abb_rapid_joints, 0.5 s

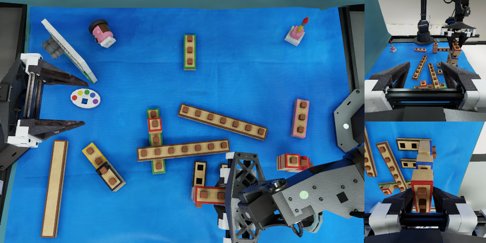R joints 27 7 8 -11 63 -147, -162 -68 151, 4 27 -96, -100 6 -2, 31. L joints -1 -54 70 0 -12 -1, -9 189 258, -2 -100 -5, -100 2 0, 63. Camera -163 15 770, 23 -1 -97, 0 -100 1
T_ROB_R: MoveAbsJ [26.5,6.9,7.7,-10.6,62.6,-146.5], vmax, fine, tool0;
T_ROB_R: g_MoveTo 31.0;
T_ROB_L: MoveAbsJ [-1.4,-54.4,70.5,0.1,-12.3,-0.7], vmax, fine, tool0;
T_ROB_L: g_MoveTo 63.4;

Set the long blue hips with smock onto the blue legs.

T_ROB_R: MoveAbsJ [26.2,7.0,8.9,-10.7,61.5,-146.5], vmax, fine, tool0;
T_ROB_R: g_MoveTo 0.0;
